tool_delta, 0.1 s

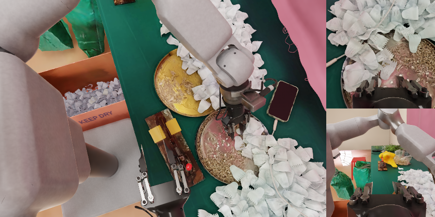R -20 441 61, -25 25 93, 97 1 26, 45. L 256 716 138, 27 86 -43, -85 0 -53, 37. Camera 744, 0 95 32, 100 0 0

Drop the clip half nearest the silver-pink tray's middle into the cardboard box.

R500500500500500500499 L499501502500500500499
